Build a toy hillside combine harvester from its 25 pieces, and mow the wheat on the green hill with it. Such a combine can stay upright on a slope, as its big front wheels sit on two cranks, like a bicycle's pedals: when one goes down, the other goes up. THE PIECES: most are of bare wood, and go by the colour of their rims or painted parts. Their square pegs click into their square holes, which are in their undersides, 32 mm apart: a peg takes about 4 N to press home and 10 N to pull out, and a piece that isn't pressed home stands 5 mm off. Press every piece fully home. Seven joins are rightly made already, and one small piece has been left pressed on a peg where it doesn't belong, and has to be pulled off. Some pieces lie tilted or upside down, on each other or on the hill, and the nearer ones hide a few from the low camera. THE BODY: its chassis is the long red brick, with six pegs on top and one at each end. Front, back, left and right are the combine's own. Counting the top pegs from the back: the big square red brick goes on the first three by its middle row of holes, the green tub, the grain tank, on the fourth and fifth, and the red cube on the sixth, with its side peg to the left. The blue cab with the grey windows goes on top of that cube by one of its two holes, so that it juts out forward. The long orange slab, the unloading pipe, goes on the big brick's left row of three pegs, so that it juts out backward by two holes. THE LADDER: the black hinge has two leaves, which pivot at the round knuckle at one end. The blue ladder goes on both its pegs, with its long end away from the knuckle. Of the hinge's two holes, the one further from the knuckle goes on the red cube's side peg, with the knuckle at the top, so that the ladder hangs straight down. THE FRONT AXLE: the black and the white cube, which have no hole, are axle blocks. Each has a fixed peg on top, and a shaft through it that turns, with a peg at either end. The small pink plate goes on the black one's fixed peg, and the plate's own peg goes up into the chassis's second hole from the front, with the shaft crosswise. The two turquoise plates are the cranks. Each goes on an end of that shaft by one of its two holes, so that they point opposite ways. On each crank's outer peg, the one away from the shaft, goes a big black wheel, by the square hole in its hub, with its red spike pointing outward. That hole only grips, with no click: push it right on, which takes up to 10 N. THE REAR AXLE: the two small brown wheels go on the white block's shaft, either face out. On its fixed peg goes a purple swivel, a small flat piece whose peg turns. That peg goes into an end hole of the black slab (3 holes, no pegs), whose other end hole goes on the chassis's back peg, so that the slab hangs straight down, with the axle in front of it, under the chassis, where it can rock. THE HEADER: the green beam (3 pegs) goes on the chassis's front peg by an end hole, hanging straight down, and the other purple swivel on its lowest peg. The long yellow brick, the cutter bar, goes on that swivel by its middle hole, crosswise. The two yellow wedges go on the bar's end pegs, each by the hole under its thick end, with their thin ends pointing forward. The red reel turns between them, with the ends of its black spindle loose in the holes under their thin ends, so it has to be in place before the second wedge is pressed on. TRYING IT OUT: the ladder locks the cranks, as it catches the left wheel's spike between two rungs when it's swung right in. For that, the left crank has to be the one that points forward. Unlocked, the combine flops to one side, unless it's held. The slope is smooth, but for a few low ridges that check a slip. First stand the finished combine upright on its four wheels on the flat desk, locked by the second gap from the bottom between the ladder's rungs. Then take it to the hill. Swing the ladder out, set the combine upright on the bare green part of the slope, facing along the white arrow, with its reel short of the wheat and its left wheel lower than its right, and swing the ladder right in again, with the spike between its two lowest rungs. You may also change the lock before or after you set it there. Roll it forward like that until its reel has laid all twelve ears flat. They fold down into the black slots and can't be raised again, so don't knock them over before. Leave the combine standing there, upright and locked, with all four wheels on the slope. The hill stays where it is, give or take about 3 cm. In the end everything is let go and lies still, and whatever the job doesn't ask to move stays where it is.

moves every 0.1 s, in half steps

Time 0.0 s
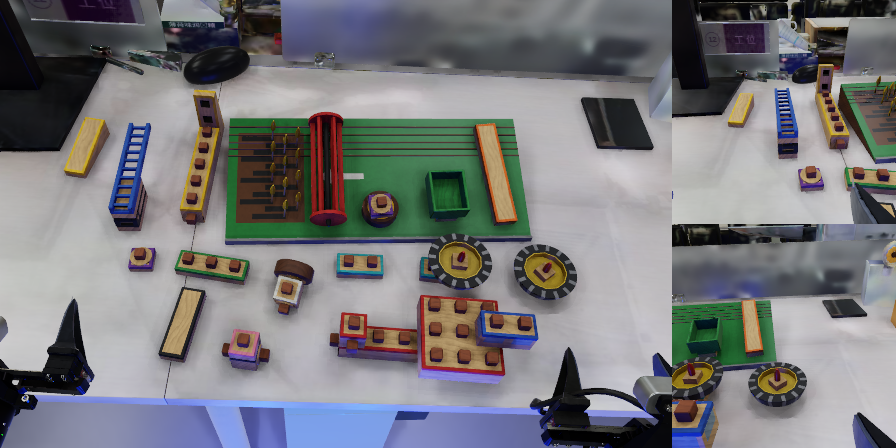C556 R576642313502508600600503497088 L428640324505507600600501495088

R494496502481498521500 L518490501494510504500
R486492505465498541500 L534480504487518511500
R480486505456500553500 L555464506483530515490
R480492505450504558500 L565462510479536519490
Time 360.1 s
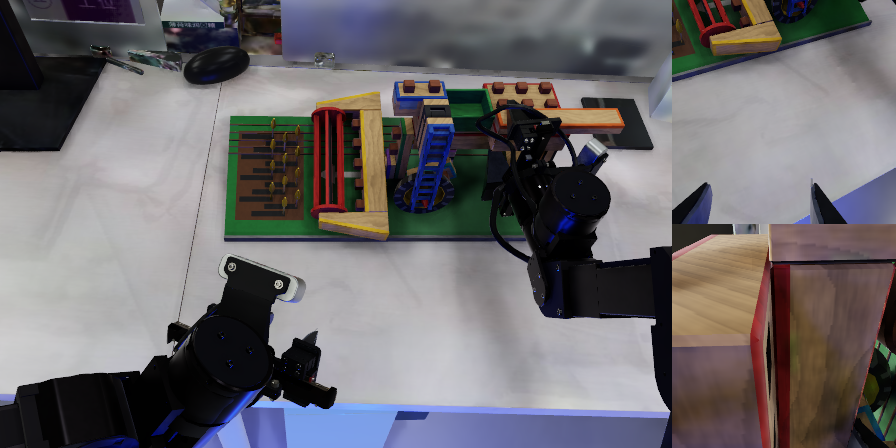C556 R561642394483499598499600501079 L496642319544557569589484457048

R500510500
R500508500
R500508500
R500508500
R500508500
R500508500
R500508500
R500506500
R500506500
R500506500
R500506500
R500506500
R500506500
R500504500
R500504500
R500504500
R500504500
R498506500
R494508500
R488508499
R480510499
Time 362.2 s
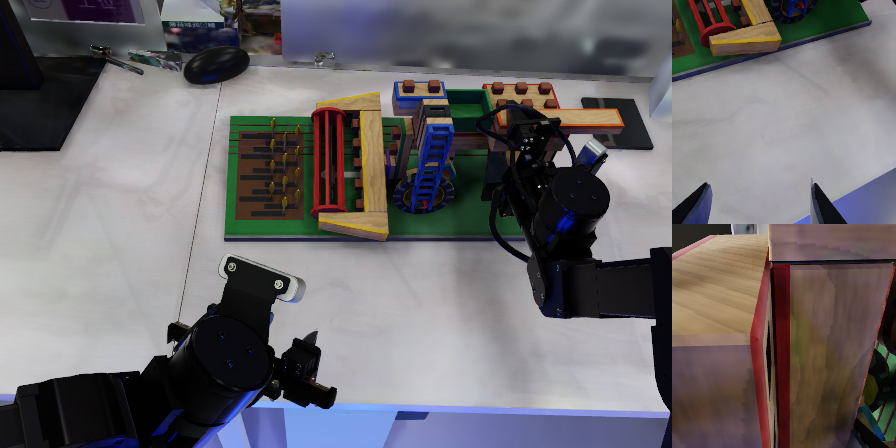C556 R560643394483499599499600501079 L496642319544557569589484457048

R470510498
R466508498498500500490
R462508499
R460510499
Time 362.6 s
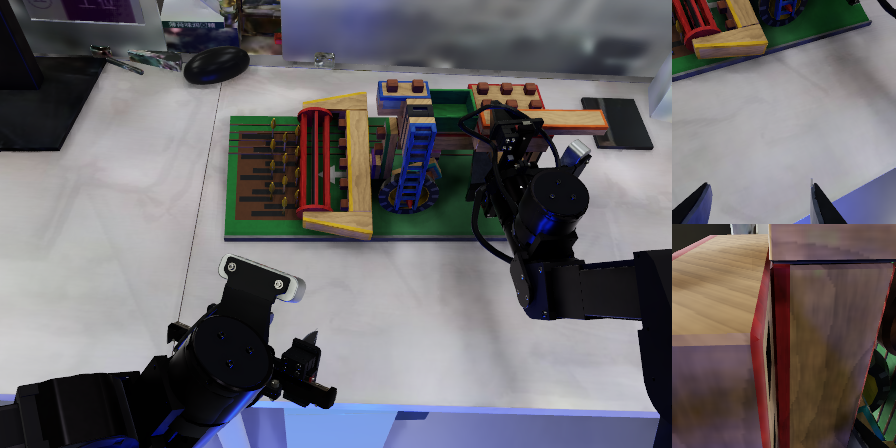C556 R555643394484499599499600500079 L496642319544557569589484457048

R454510497496498500490
R450508497
R448510498
R446510498
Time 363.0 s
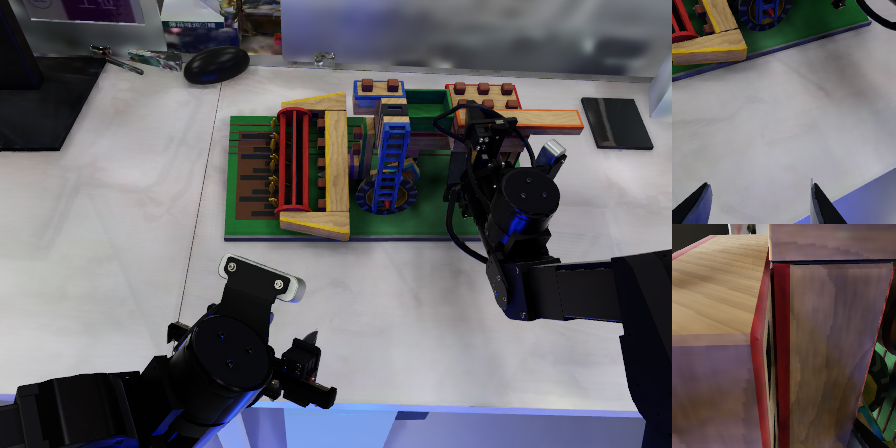C556 R547643393484500599499600499079 L496642319544557569589484457048

R448508498
R448508498
R450510497
R452508497
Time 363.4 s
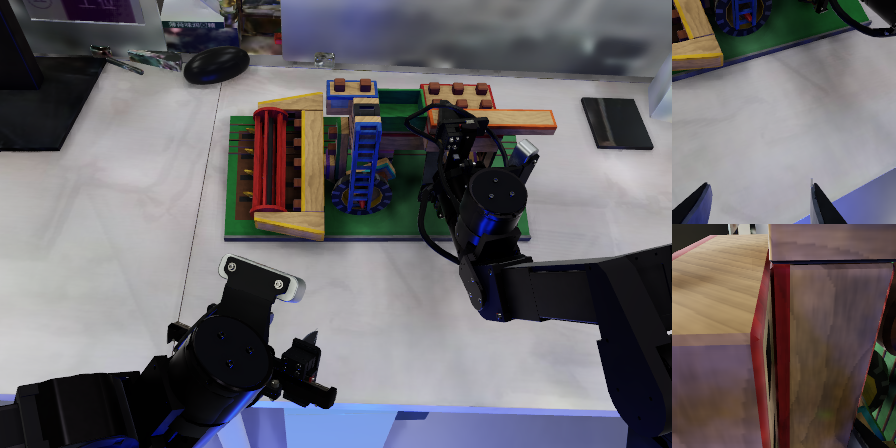C556 R538643393484501599499600499079 L496642319544557569589484457048

R458508497
R460508499
R466508498
R468506498
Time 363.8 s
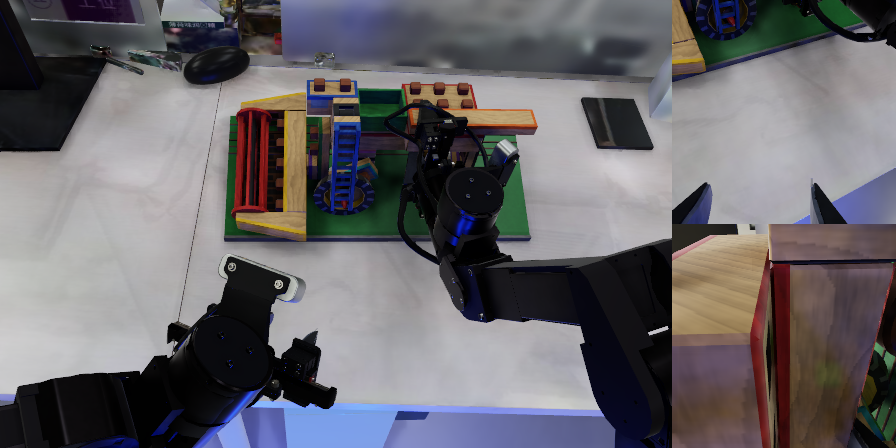C556 R533643393484501599499600499079 L496642319544557569589484457048

R478504498
R482502499502498500490
R486502499
R488500499
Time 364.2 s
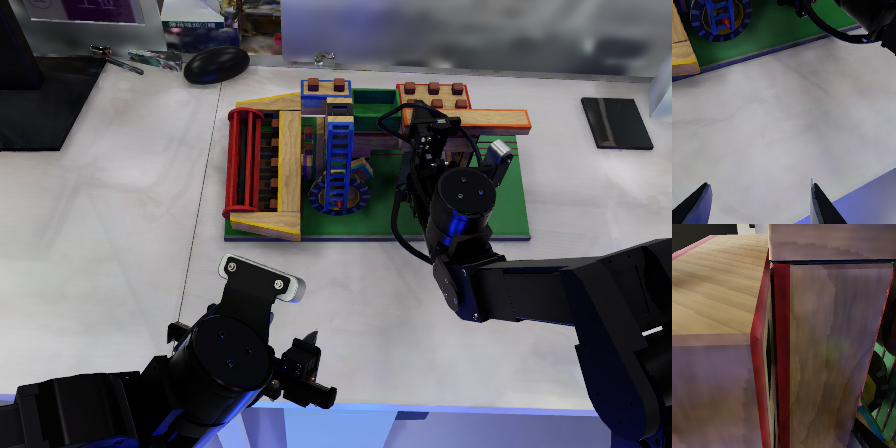C556 R531643393484501599499600499079 L496642319544557569589484457048

R490500499
R490500499
R492500499
R492502499
R492500501
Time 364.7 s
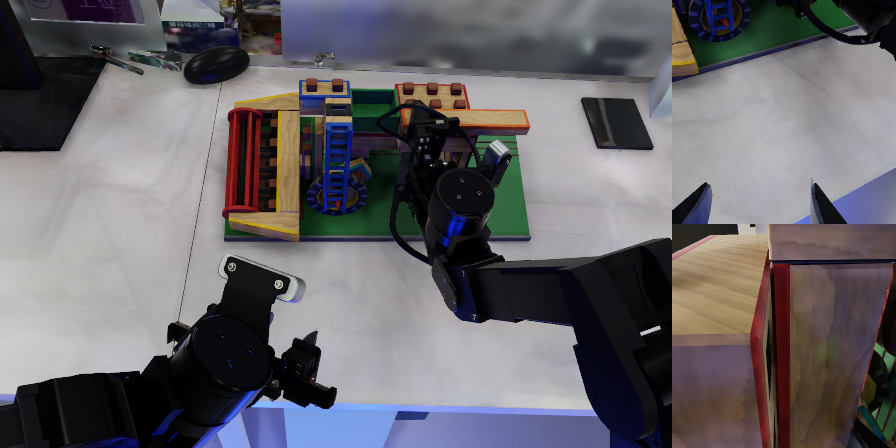C556 R531643393484500599499600499079 L496642319544557569589484457048

R494500500
hold
hold
hold
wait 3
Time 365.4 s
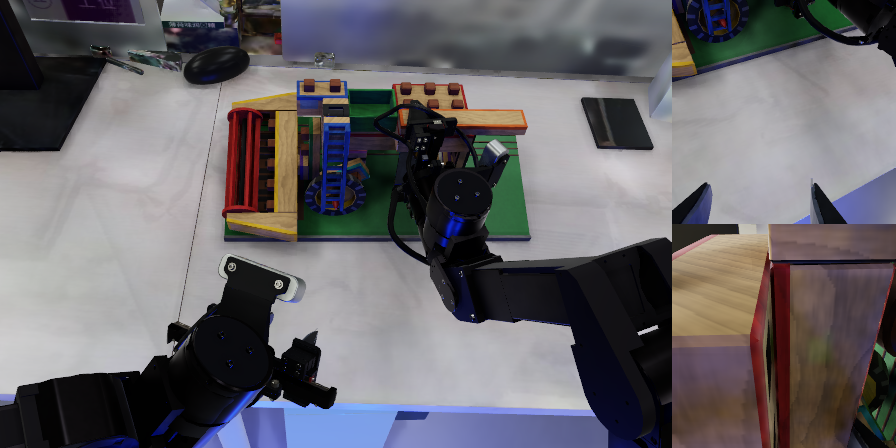C556 R530643393483500599499600500079 L496642319544557569589484457048

hold
hold
hold
hold
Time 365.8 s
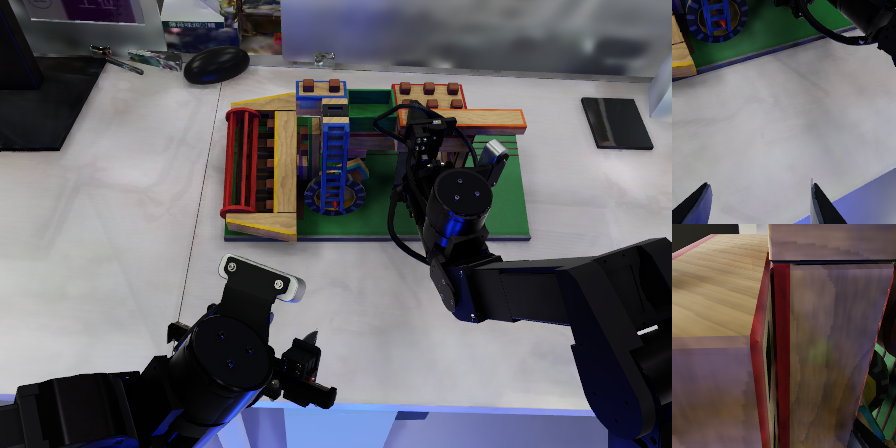C556 R530643393483500599499600500079 L496642319544557569589484457048

hold
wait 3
R502500500500502500514
R502500500500502500509
R502500500500502500507
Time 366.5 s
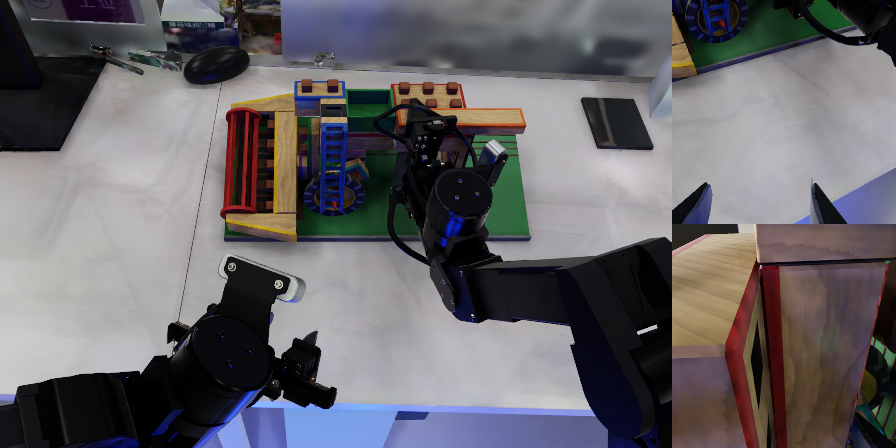C556 R529643393482500598498600500086 L496642319544557569589484457048

hold
hold
hold
R502502496
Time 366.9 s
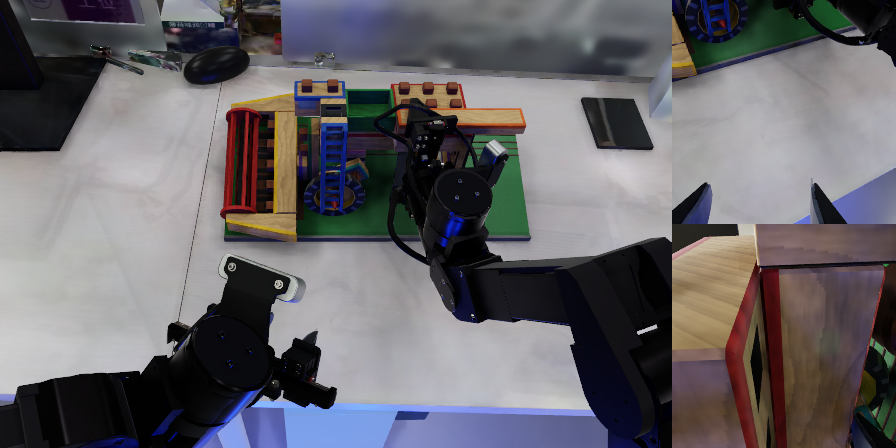C556 R530643393483500599498600500087 L496642319544557569589484457048

R501502490
R503502480
R504500474
R506500466
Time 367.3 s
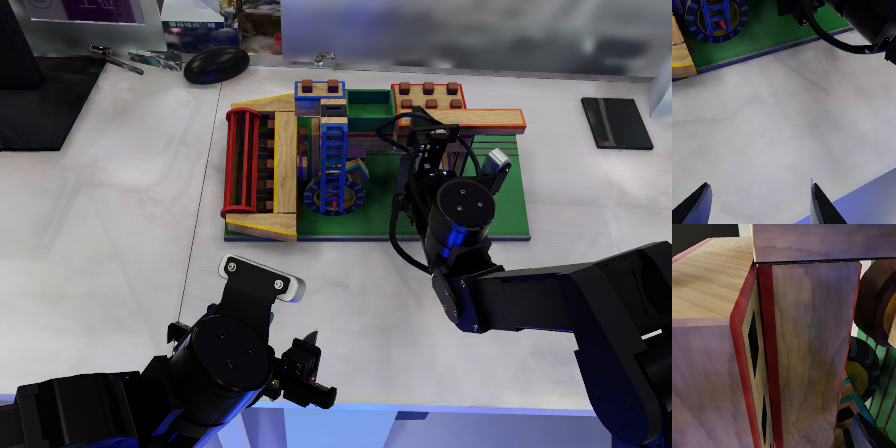C556 R530643389483500599498600500087 L496642319544557569589484457048

R505498460
R507494453
R509490451
R511486451
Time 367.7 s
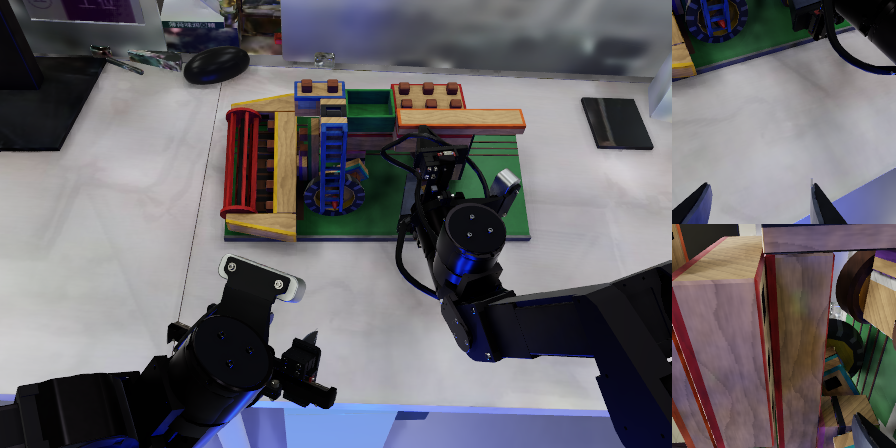C556 R532643380483501599498600499087 L496642319544557569589484457048

R509484453
R507486461
R506490470
R505492484
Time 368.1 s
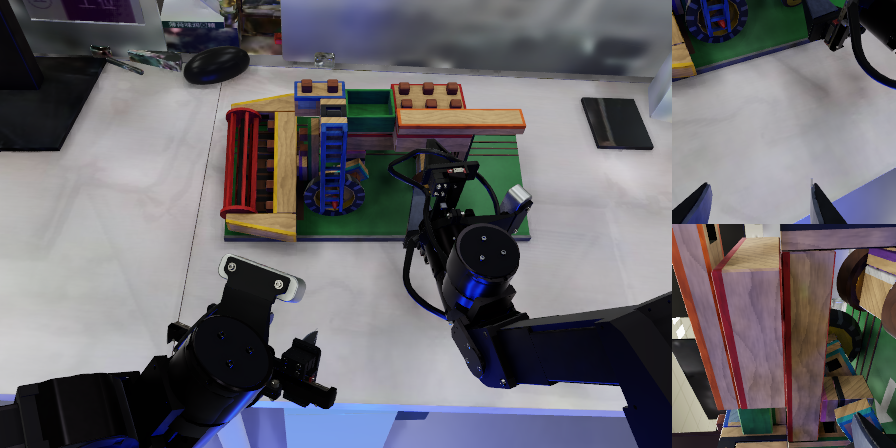C556 R533641374483500599498600499087 L496642319544557569589484457048

R502494494
R500496496
R500498496
R500498498
R502496498
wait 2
